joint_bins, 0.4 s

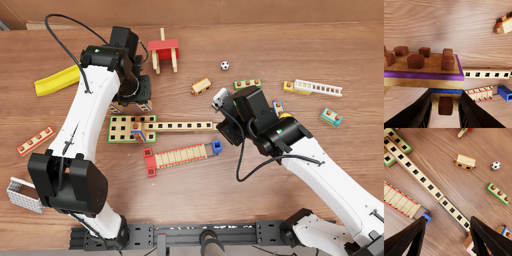R joints 31 77 59 -39 -1 -15, 303 -70 171, 49 30 -82, 69 -71 16, 53. L joints -10 104 96 -73 3 -11, 371 179 175, 14 -9 -99, 1 -100 9, 31. Camera 27 32 872, 34 0 -94, -2 -100 -1

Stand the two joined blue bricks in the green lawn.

128 128 128 128 128 128 151 128 134 128 128 128 127 0
